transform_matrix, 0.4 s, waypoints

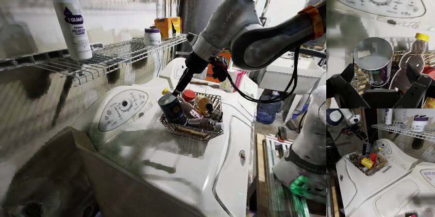R 519 82 217, 47 1 -89, 15 -99 7, 89. Camera 324 606 479, 37 -76 -53, -89 -45 3
matrix: 0.872 0.154 0.465 0.519 0.169 -0.986 0.009 0.082 0.460 0.071 -0.885 0.217; gripper: 0.089

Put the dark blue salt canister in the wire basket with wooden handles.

matrix: 0.880 0.169 0.444 0.500 0.172 -0.985 0.033 0.086 0.442 0.048 -0.896 0.237
